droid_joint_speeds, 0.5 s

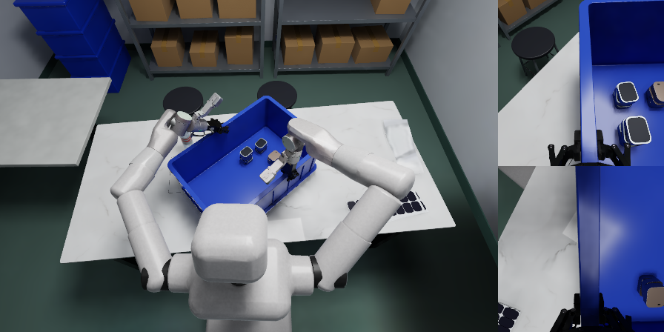R joints 130 35 -133 -97 36 2 70, 401 -179 241, -4 3 -100, 77 64 -1, 20. L joints -93 32 97 -55 -75 34 -31, 668 94 248, 49 -57 -66, -76 -65 -1, 20. Camera -105 -40 1193, 51 2 -86, -1 -100 -2

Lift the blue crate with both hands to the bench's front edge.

[0.15, 0.09, 0.10, -0.54, 0.30, 0.85, -0.20, 1.00, 0.02, -0.32, 0.03, 0.49, 0.30, -0.28, -0.66, 1.00]
